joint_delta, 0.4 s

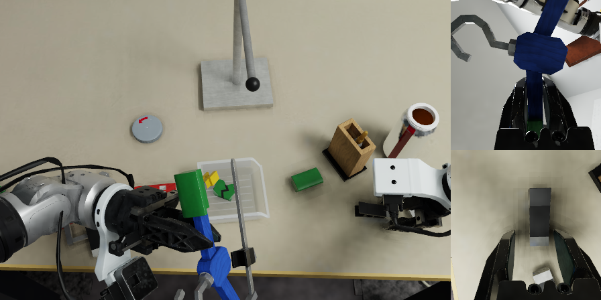R joints -65 -58 101 59 52 -26 70, 304 -247 15, 5 44 -89, 100 -9 1, 37. L joints -80 62 -98 0 62 -16 82, 201 17 224, -37 -88 30, 55 -46 -70, 14. Camera 68 -2 670, 46 0 -89, 0 -100 0

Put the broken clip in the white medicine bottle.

R433413507390482515508501 L527494483516432451498486
